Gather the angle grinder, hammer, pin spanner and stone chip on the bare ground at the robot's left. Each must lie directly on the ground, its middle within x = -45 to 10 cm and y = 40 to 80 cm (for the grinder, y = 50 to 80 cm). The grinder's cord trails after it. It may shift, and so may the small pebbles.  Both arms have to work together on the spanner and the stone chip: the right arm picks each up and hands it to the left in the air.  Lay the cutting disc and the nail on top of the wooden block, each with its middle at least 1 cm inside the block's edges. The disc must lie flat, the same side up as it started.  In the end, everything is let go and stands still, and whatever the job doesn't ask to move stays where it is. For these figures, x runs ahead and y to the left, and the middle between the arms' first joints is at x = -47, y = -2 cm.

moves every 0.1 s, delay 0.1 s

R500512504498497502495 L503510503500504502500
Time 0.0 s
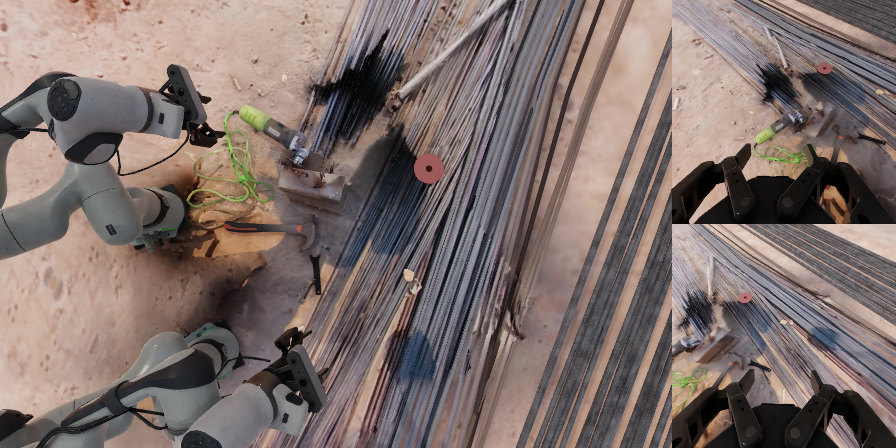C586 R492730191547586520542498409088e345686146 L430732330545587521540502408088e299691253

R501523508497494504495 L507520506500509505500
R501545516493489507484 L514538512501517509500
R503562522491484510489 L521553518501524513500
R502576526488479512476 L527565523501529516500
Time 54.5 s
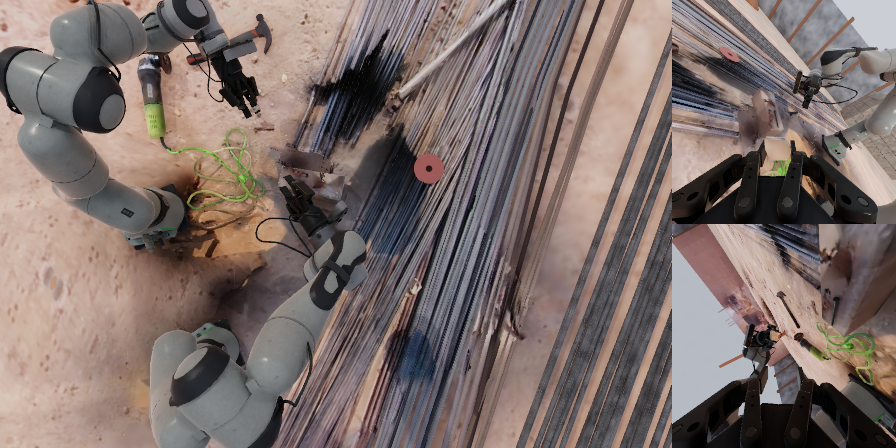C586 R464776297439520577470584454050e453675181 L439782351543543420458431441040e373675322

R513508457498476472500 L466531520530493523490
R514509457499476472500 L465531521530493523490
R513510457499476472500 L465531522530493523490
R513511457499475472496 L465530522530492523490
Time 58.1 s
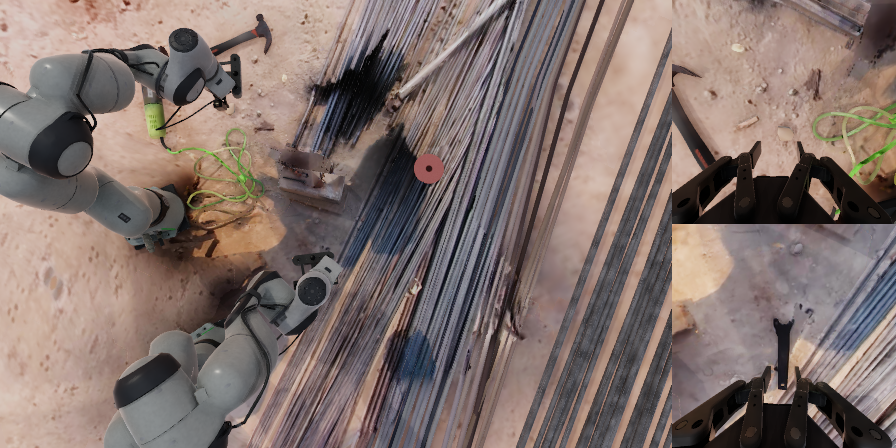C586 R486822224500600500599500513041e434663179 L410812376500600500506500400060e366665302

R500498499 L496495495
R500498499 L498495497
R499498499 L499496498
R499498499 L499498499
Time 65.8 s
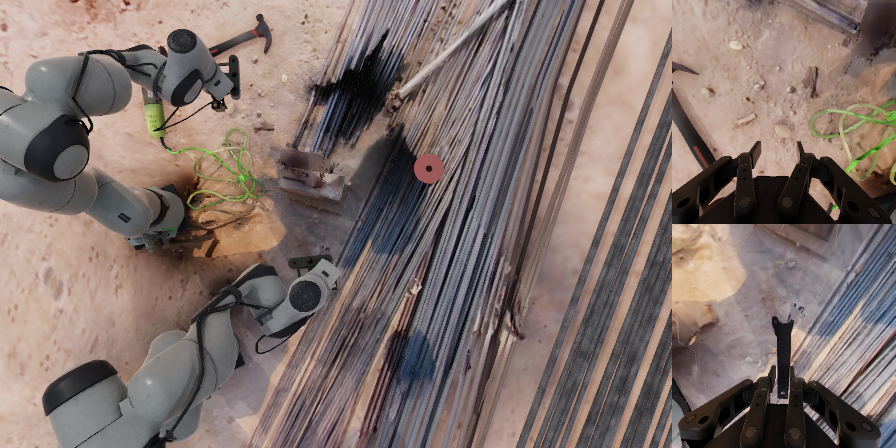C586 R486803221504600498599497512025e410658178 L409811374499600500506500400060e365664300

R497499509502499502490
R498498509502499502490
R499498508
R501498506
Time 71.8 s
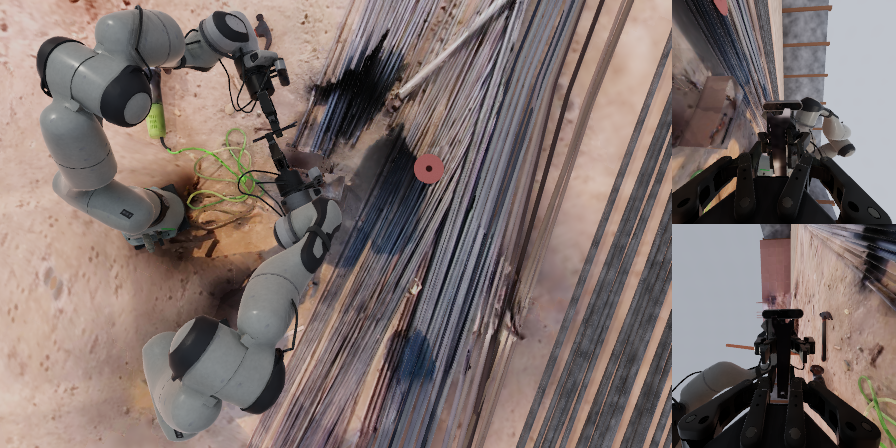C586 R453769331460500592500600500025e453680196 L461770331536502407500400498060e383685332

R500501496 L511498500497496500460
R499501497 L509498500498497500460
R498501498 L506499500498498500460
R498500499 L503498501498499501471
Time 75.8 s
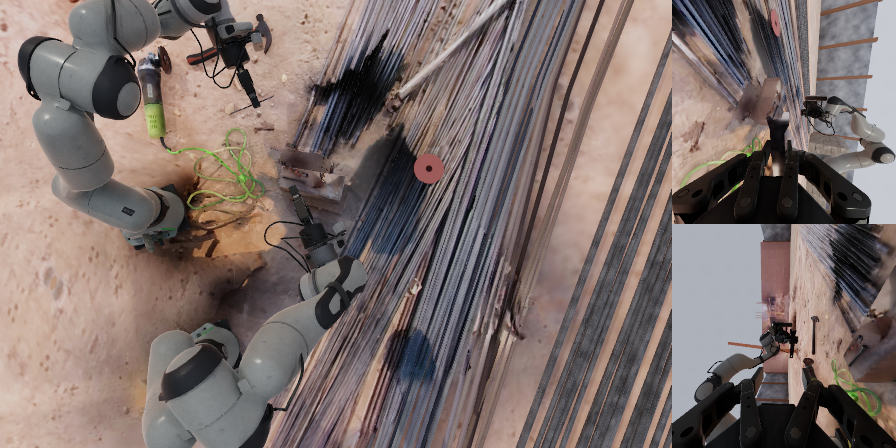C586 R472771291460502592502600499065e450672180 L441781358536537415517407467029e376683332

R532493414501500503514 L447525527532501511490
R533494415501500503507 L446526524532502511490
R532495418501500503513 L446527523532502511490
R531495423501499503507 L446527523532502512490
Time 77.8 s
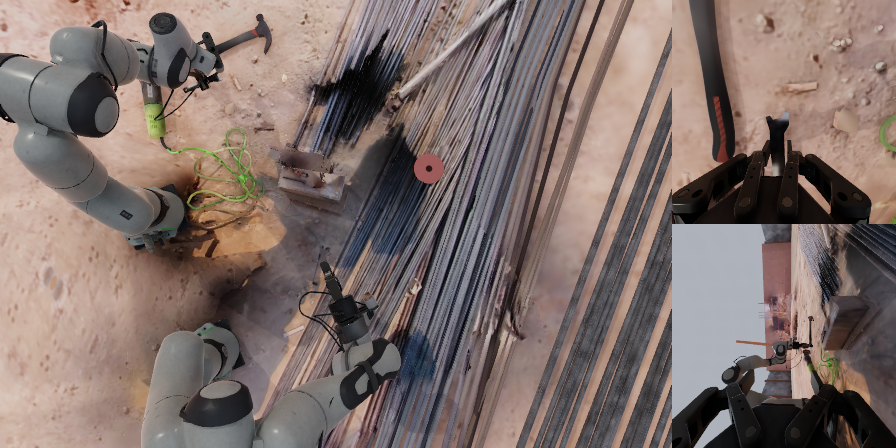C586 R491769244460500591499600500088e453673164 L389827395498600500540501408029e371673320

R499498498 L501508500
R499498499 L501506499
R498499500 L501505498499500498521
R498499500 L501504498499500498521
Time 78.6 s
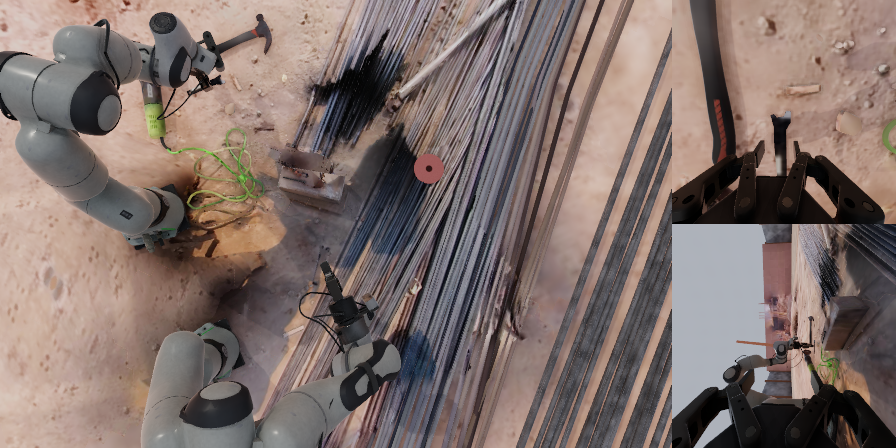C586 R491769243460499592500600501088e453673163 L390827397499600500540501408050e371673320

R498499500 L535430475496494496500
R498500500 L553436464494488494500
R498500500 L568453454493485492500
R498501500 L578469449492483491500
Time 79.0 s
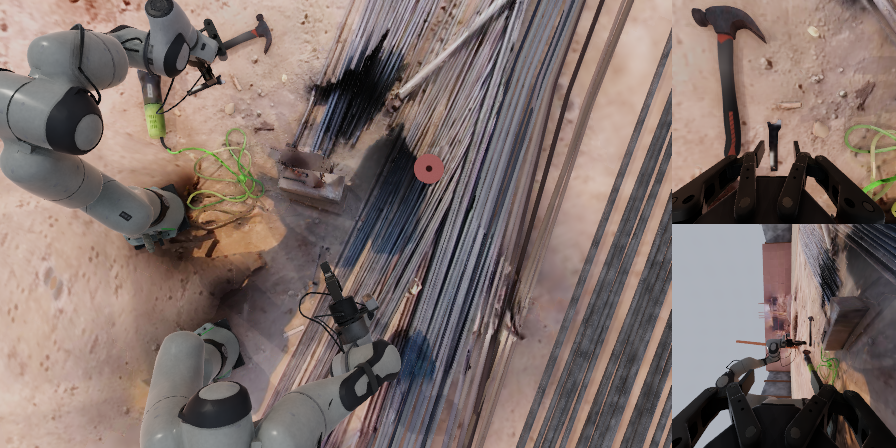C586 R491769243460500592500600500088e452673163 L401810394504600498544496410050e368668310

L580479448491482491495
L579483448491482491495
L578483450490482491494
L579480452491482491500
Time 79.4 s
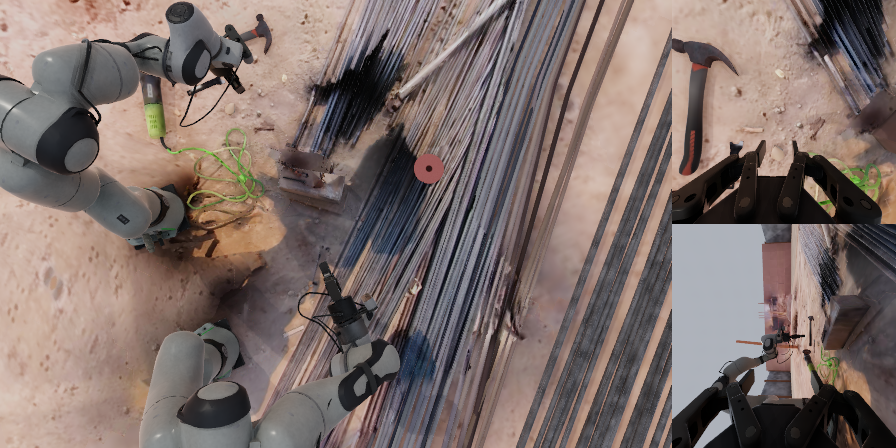C586 R491769243460500592500600500088e452672163 L426804381516598493556485419046e369666304

L579480454491482491500
L580481454491482490500
L581484456491481490500
L581487458491481491500
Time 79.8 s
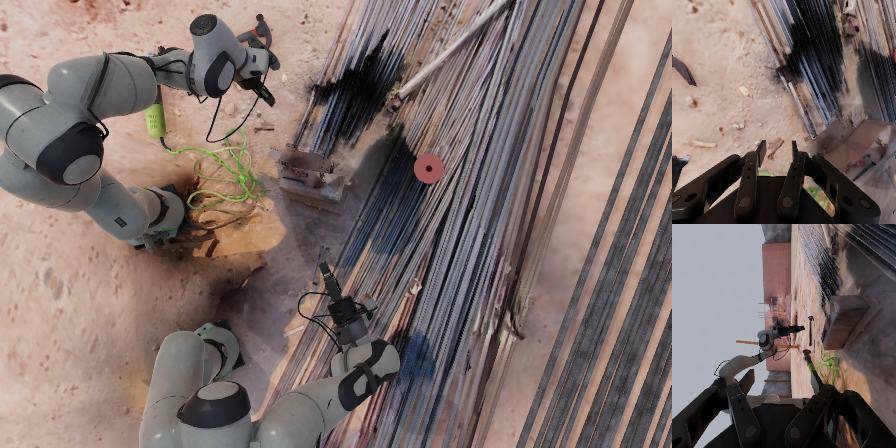C586 R491769243460500592500600500088e452672163 L451799368528595488566472430045e373666301

L582493460491481491495
L584498461491481491495
L585503463492481492493
L586507464491482492500
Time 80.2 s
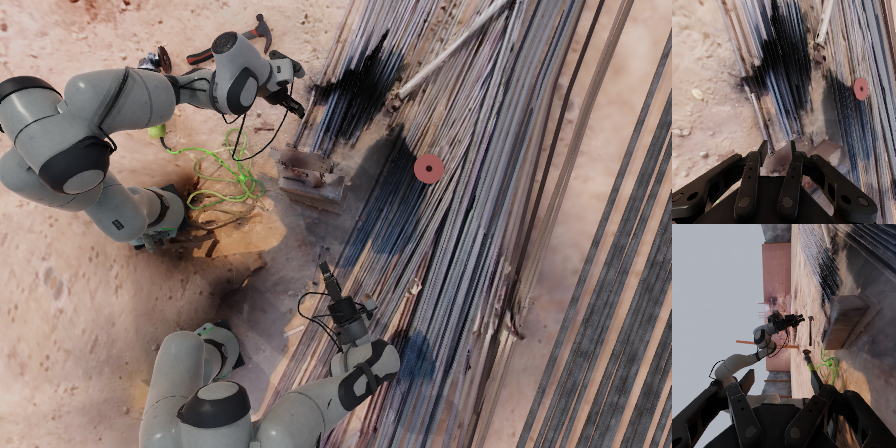C586 R491769243460500592500600500088e452672163 L476795355541590487573459444040e377667299

L587509464491482492500
L588510464491482491500
L589512465491481491500
L589513464491481491500
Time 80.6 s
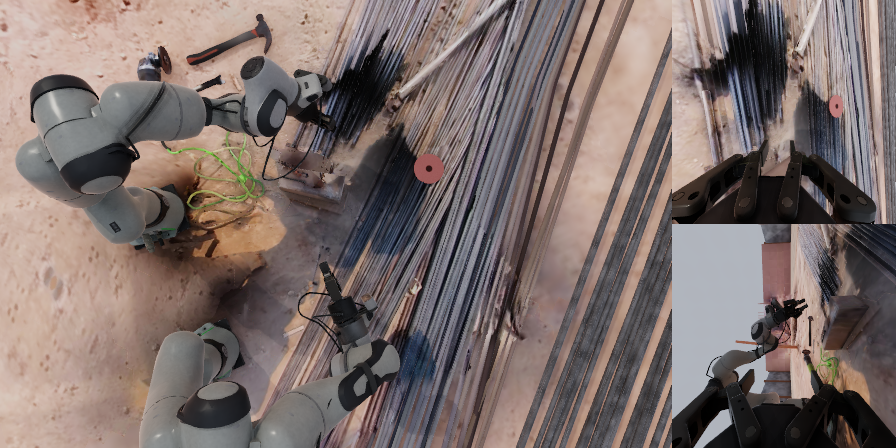C586 R491769243460500592500600500088e452672163 L500795343551585488576449460038e388672301

L590514464491481491500
L591515464491482491500
L592516465491481490494
L593518466490481490494
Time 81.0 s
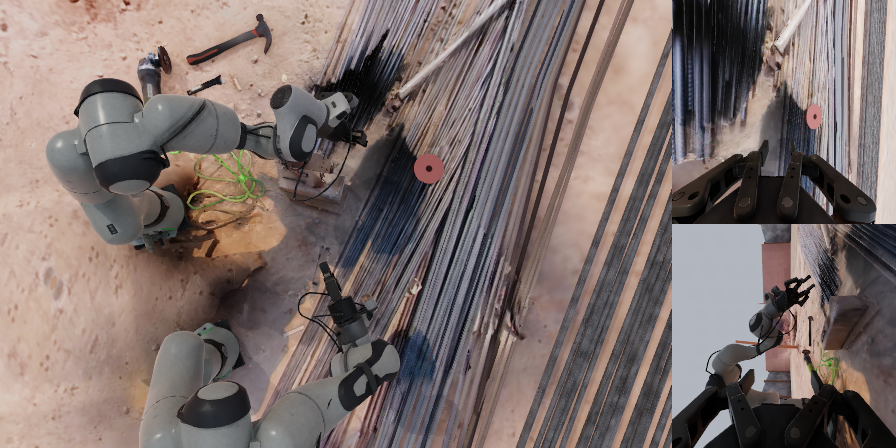C586 R491769243460500592500600500088e452672163 L525797331561579491575439476038e401680302

L588523471491482490493
L583528475492483491500
L573536484494488494500
L566542489496492496500
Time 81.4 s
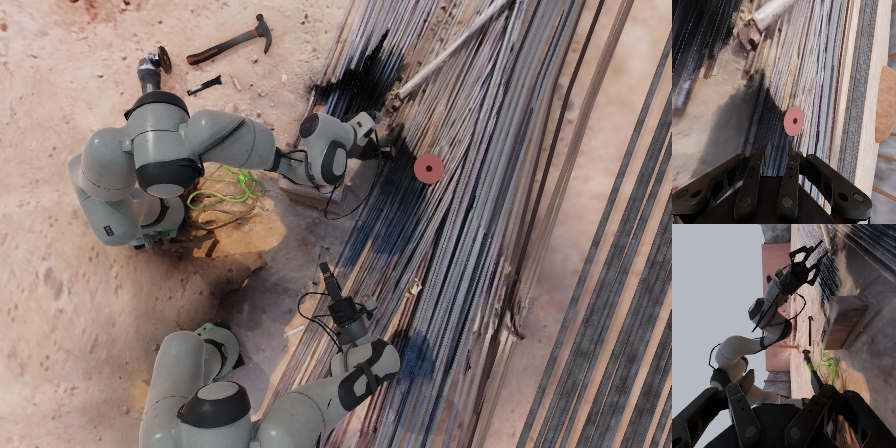C586 R491769243460500592500600500088e452672163 L548802321569572495572431492031e416694302

L553540496498495498500
L543536500500497499500
L529523500
L519512499
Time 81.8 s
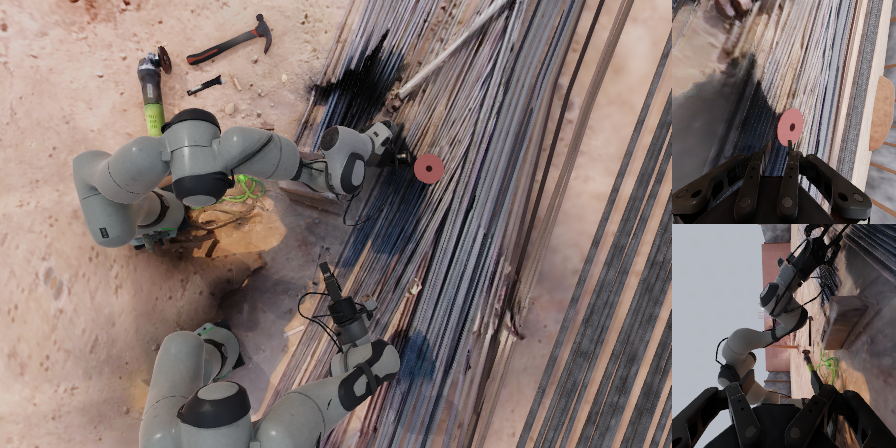C586 R491769243460500592500600500088e452672163 L561814319570571498571430498031e426708299

L512504498
L508500497
L506500496
L504501496
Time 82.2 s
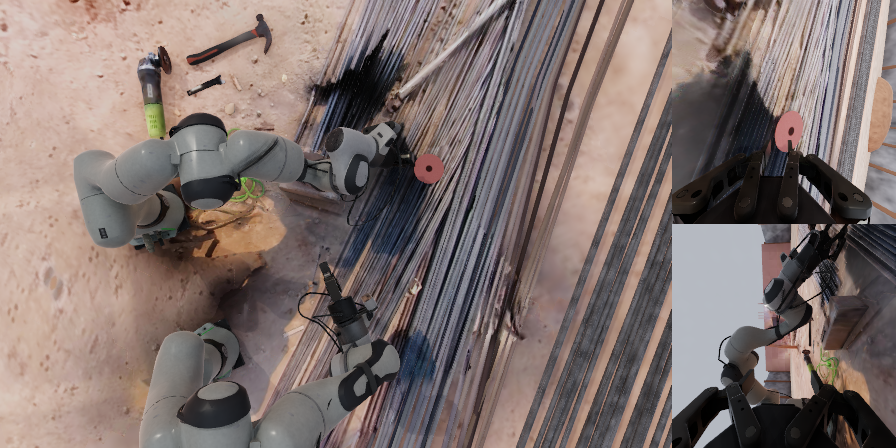C586 R491769243460500592500600500088e452672163 L564815320571570498570429498031e428712298

L502503496
L501503498
L501503499
hold
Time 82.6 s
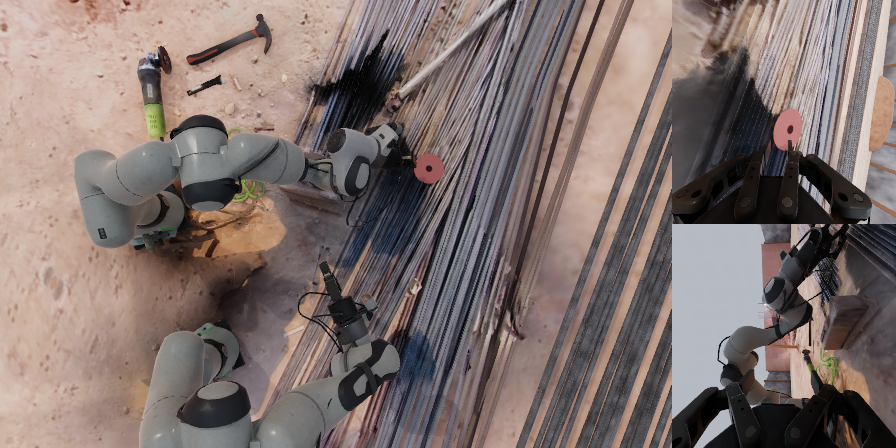C586 R491769243460500592500600500088e452672163 L565815319571571498571429498031e428713297

hold
hold
hold
hold
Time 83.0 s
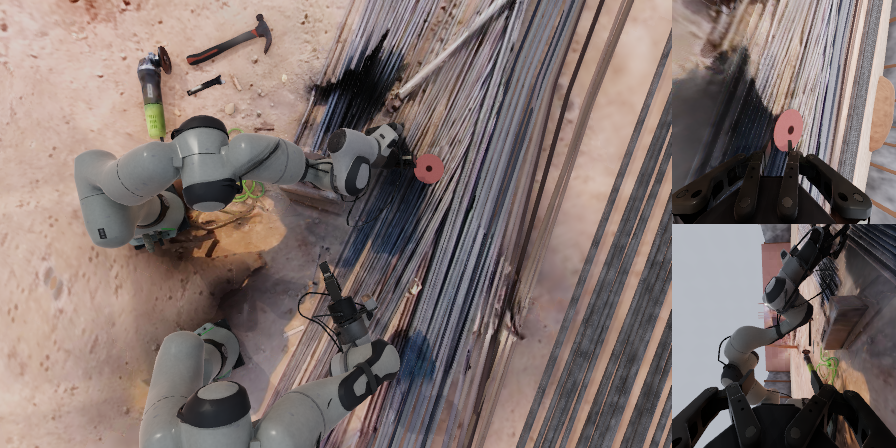C586 R491769243460500592500600500088e452672163 L565816319571571498571429498031e429714297

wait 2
L502510500
L505520500
L508528500
L512533500
L516525499
L519516499
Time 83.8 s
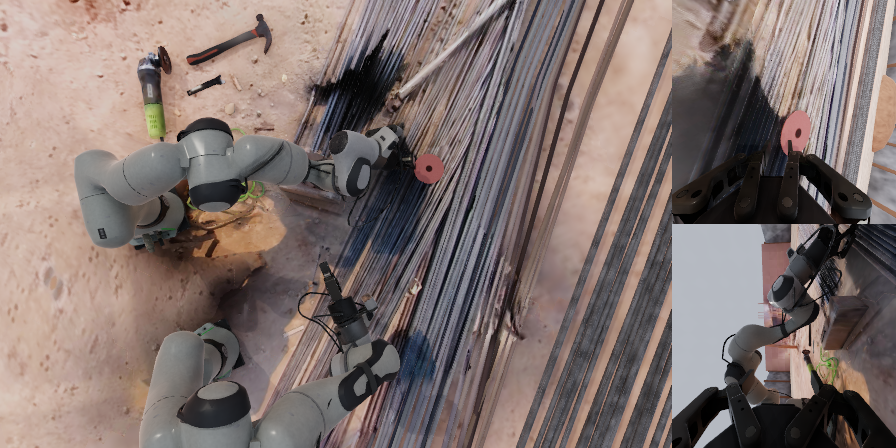C586 R491769243460500592500600500088e452672163 L566823319570572497572430497031e430719297

L521506499
L521500500
L521498500
L519500500
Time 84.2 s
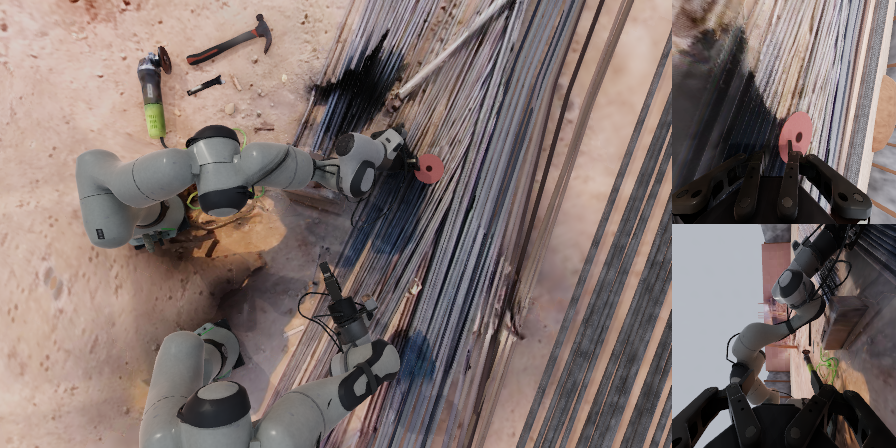C586 R491769243460500592500600500088e452672163 L571826319570571497571430498031e433725296

L514501501
L509501501
L506501502
L503500502
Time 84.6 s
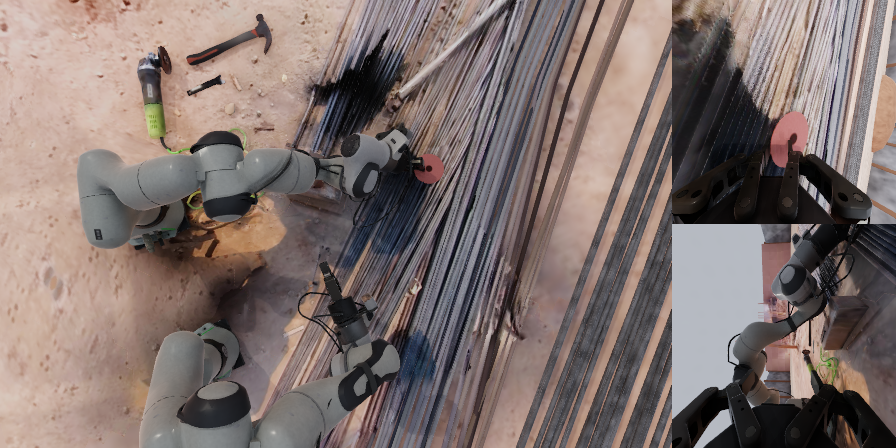C586 R491769243460500592500600500088e452672163 L575826318570571497571430498031e434729293

L502500502
L501500502
L501501502500499499470
L501501501500499499470
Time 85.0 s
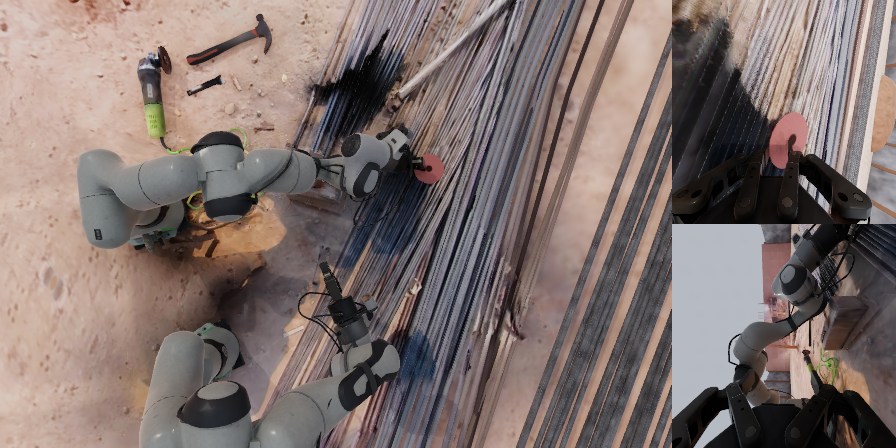C586 R491769243460500592500600500088e452672163 L575826318570571497571429498031e434729293

L501500501500500499470
L500501500500500500483
L498504499499500500485
L497505498499500500486
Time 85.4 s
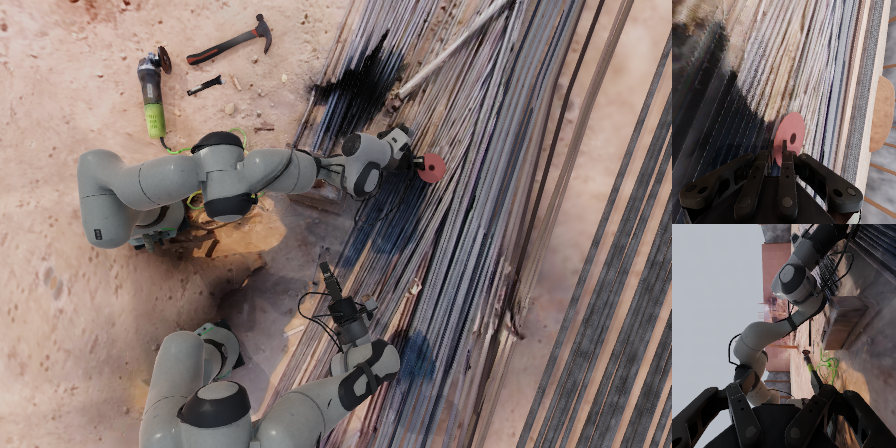C586 R491769243460500592500600500088e452672164 L576825319571570498570429498015e434730293

L497505498499500500486
L497505498
L497505498
L497505498
L497505498
L497495498
L497486498
L497474498
L497463498
L495454496499500501487
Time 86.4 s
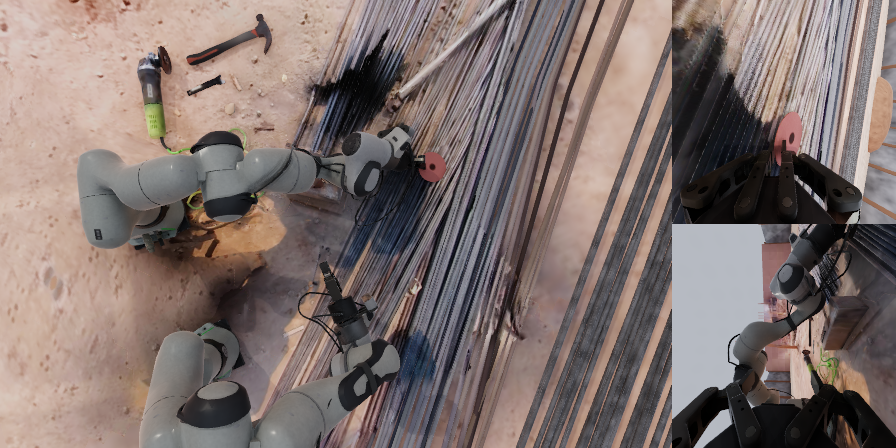C586 R491769243460500592500600500088e452672164 L577822320572569498569428498012e434728293

L492450494499501503490
L488445494500501504493
L484442496500501504500
L482448498500500504500
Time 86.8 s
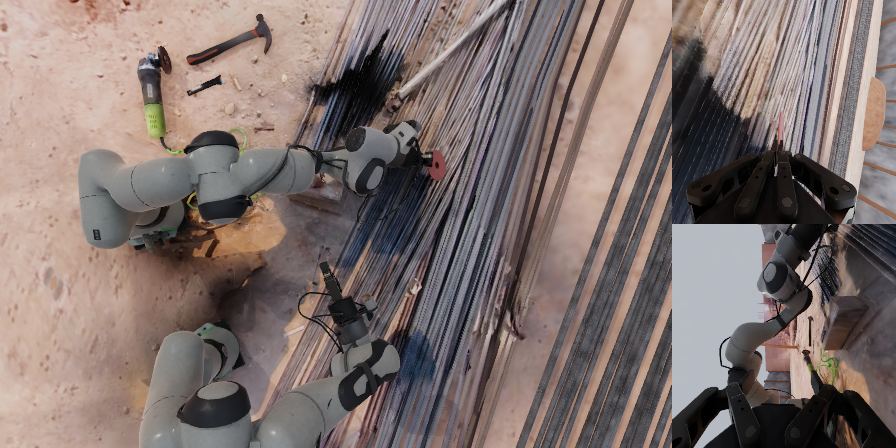C586 R491769243460500592500600500088e452672164 L580810319573568498568427498003e433723292

L481456499499500504500
L481473500499500504497
L481486500499500503497
L483494499500500503497
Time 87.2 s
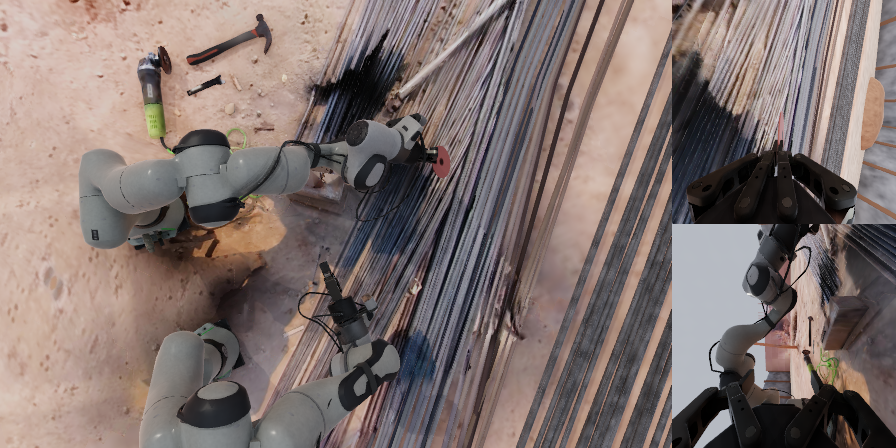C586 R491769243460500592500600500088e452672164 L580796319573569498569427498003e430714289

L484497499
L486496499
L487494499
L487494499
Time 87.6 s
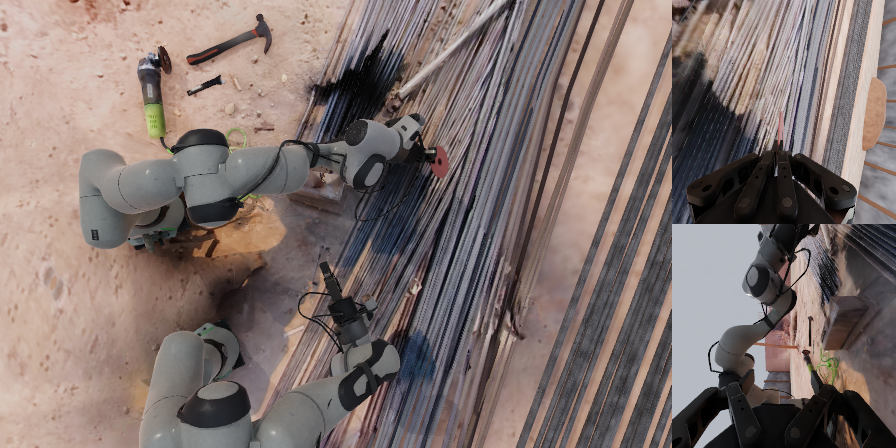C586 R491769243460500592500600500088e452672164 L579796319572569498569428498003e429713289

L488497499
L489502499
L492506500
L496507500
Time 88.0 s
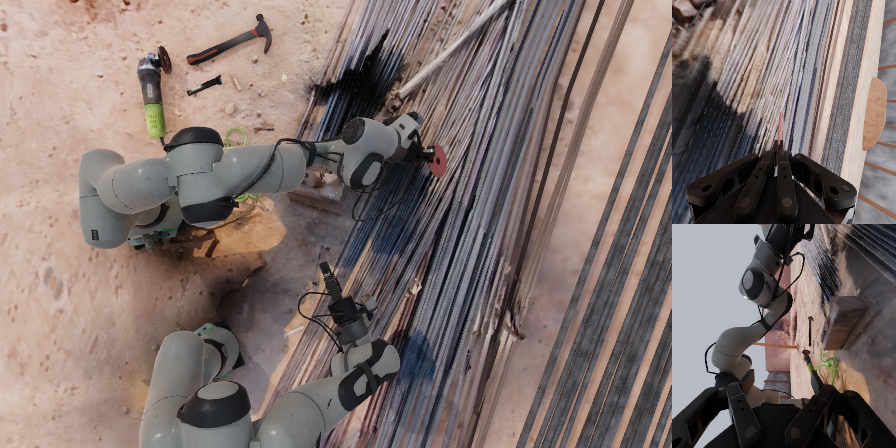C586 R491769243460500592500600500088e452672164 L576793319572570498570428498003e428709289

L500505500
L503502500
L505500501
L505499501
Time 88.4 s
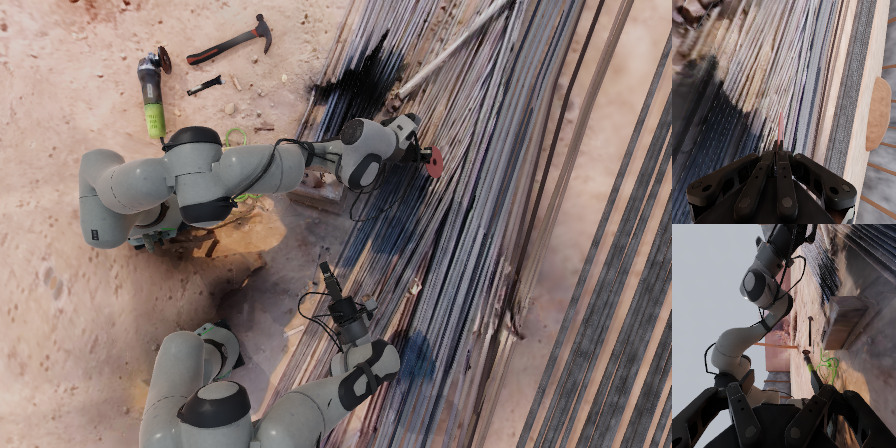C586 R491769243460500592500600500088e452672163 L574795318570571498571430498003e427708289

L505499502
L505499502
L505499501
L505500501
L504501501
L503502501
L503503501
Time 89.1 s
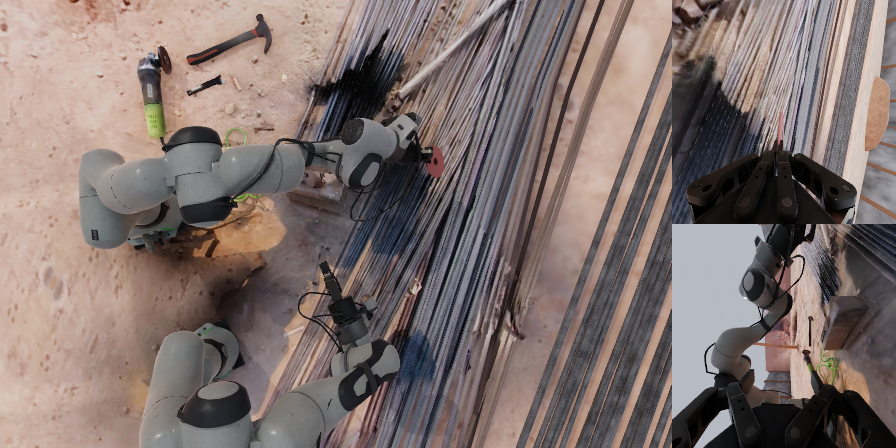C586 R491769243460500592500600500088e452672163 L575794318571571498571429498003e428708289

L502503501
L502502501
hold
hold
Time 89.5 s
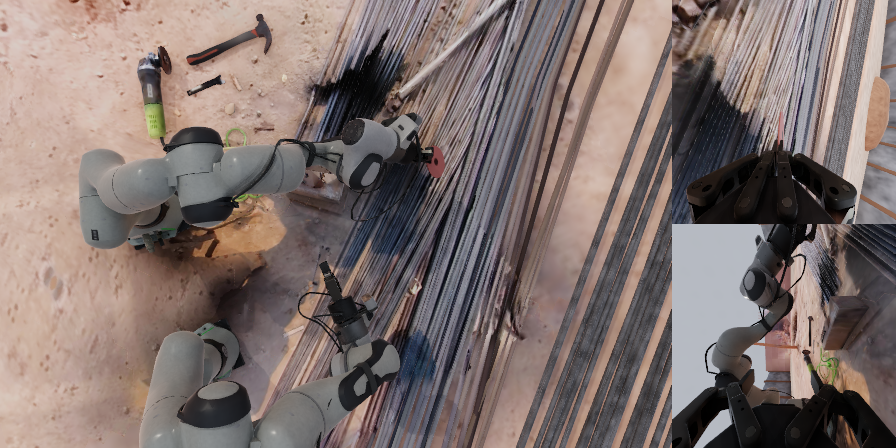C586 R491769243460500592500600500088e452672163 L575795319571571498571429498003e428709289

hold
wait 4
L495499500499504499497
L491497499498509498497
L482494498497517496497
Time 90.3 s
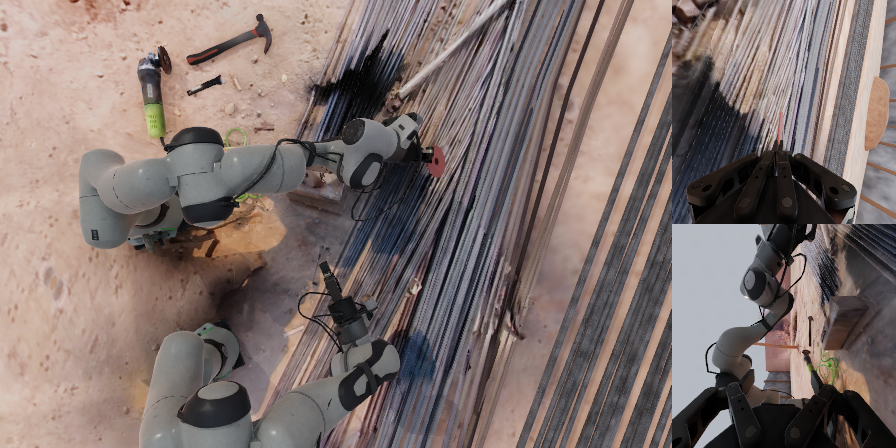C586 R491769243460500592500600500088e452672163 L576795319571570498570429498003e428709289

L473491497495524494498
L459486493494529493498
L447480487493533493498
L432477480493533493498
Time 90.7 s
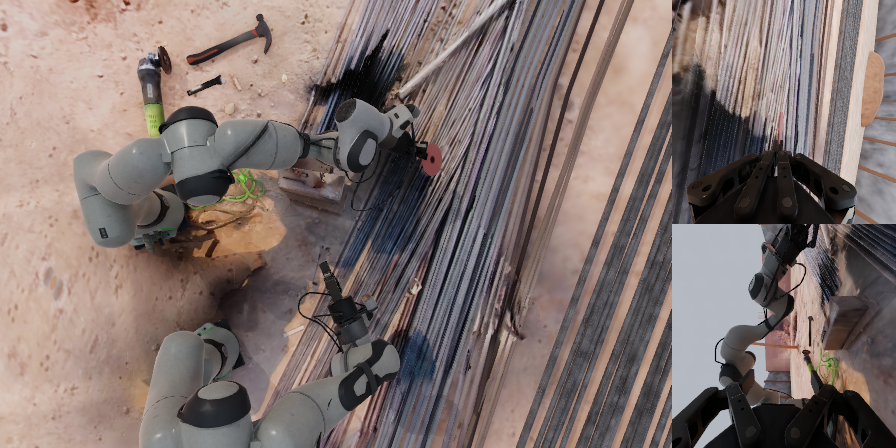C586 R491769243460500592500600500088e452672163 L571796322572566481564425484003e424707302

L421476474493533493498
L409477470494529493498
L401478468495526493498
L396480466496523494498
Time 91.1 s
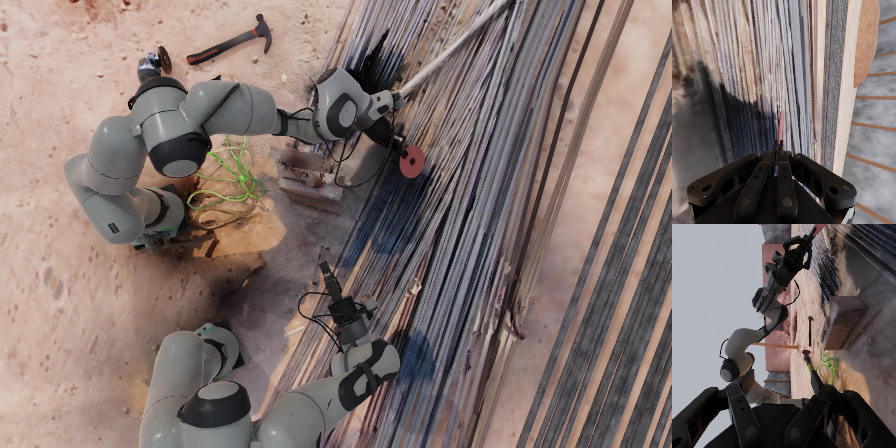C586 R491769243460500592500600500088e452672163 L553793321566560455552420470003e413697314

L393481465496521494498
L393481466497519495498
L394481467497518494498
L397481468497517494498
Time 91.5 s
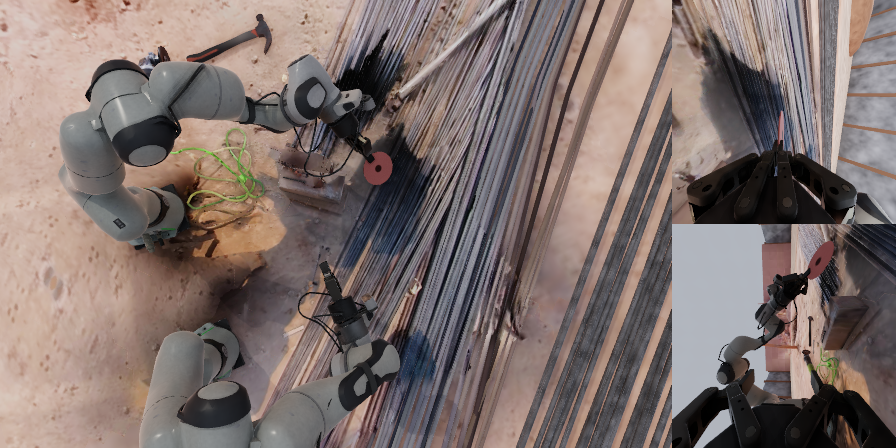C586 R491769243460500592500600500088e452672163 L526791317557556439541417462003e399685316

L400482469497517494498
L413489473497515494498
L425496476499513495498
L446511481500509497498
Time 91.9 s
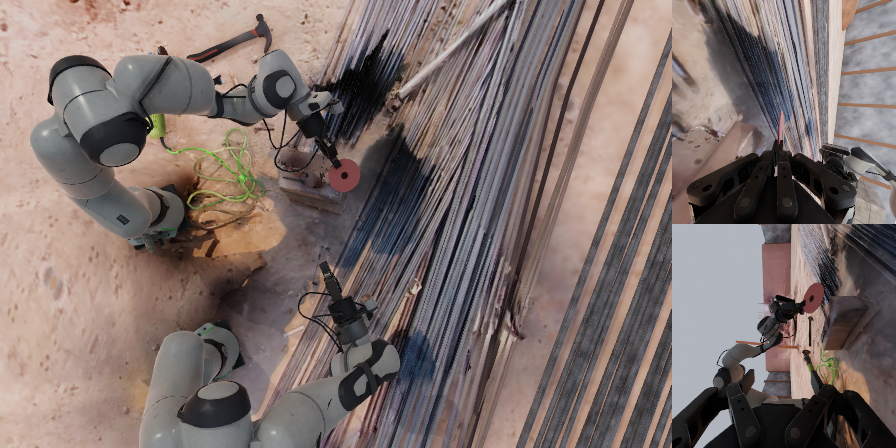C586 R491769243460500592500600500088e452672163 L504788312550551430532414460003e389677314

L463521483501506498498
L477521485500504498498
L486519487500503498498
L492518490
